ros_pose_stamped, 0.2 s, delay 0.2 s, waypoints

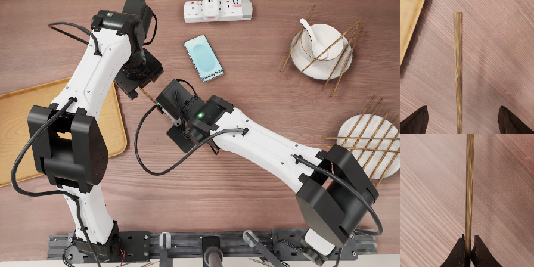R 272 62 94, 23 23 -94, 70 -71 -1, 4. L 384 166 116, -1 0 -100, 70 -71 0, 58. Camera 16 18 889, 30 1 -95, -1 -100 -1
right_pose: {position: {x: 0.2723, y: 0.0618, z: 0.0943}, orientation: {x: -0.913, y: -0.373, z: -0.153, w: 0.066}}
right_gripper: {position: 0.0039}
left_pose: {position: {x: 0.3841, y: 0.1664, z: 0.1156}, orientation: {x: 0.926, y: 0.378, z: -0.004, w: 0.001}}
left_gripper: {position: 0.0584}

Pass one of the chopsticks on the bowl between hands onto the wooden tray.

right_pose: {position: {x: 0.2721, y: 0.0620, z: 0.0942}, orientation: {x: -0.914, y: -0.371, z: -0.152, w: 0.062}}
right_gripper: {position: 0.0000}
left_pose: {position: {x: 0.3801, y: 0.1684, z: 0.0936}, orientation: {x: 0.926, y: 0.378, z: -0.011, w: -0.008}}
left_gripper: {position: 0.0576}
